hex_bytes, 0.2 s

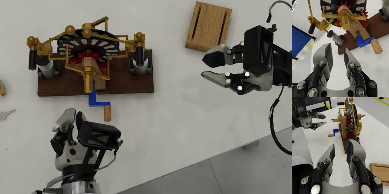R 111 687 283, -96 24 12, 13 1 99, 25. L -144 789 221, -15 17 97, 76 65 1, 25. Camera 925, 0 95 31, 100 0 0

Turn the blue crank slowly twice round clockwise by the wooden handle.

7FD7FB8037FD806806CDD80B93B7437E1711762CEA
